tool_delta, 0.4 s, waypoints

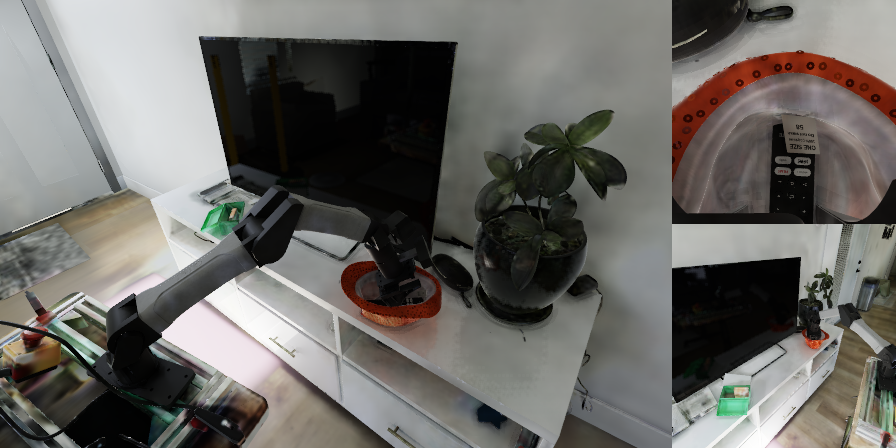R 100 680 661, 43 90 -2, -2 -2 -100, 58. Camera 711, -4 55 84, 100 7 0

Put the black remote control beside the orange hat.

R499505504500499499458
